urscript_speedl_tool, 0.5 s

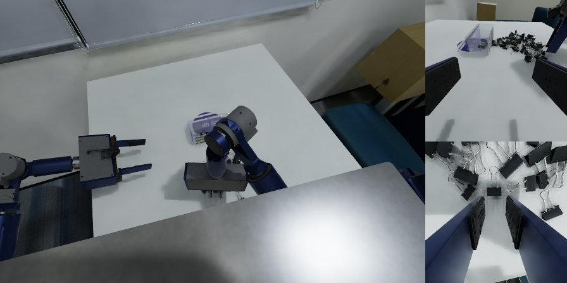R 9 623 195, 0 100 1, 100 0 -3, 24. L -219 570 302, 87 35 34, 36 0 -93, 86. Base. Head -14 58. Camera 655, 0 85 52, 100 0 0

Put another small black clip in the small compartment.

speedl(in_tool([0.011, -0.003, 0.007, 0.00, 0.00, 0.01]), a=5) # right
rq_move(181) # right
speedl(in_tool([0.000, 0.000, 0.000, 0.00, 0.00, 0.00]), a=5) # left
rq_move(0) # left
set_base([0.000, 0.000, 0.000])
set_head([0.00, 0.00])
